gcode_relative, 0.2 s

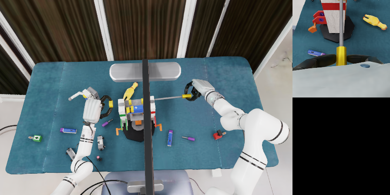R 514 -222 240, -4 70 -71, 100 5 0, 17, tips -8 100 116, -26 115 147, -24 69 86, -40 74 74, -55 78 62. L 495 143 239, 52 -69 -50, 71 3 70, 31, tips -12 94 121, 3 123 150, 10 72 83, 28 75 80, 45 79 71. Camera -43 0 1238, 49 -2 -87, -6 -100 -1

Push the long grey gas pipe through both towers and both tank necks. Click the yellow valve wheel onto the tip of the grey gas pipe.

T1 G91 G1 X0.1 Y5.2 Z-0.2 A0.2 B0.0 C-0.2 S0.0
T2 G91 G1 X0.0 Y0.0 Z0.0 A0.0 B0.0 C0.0 S0.0
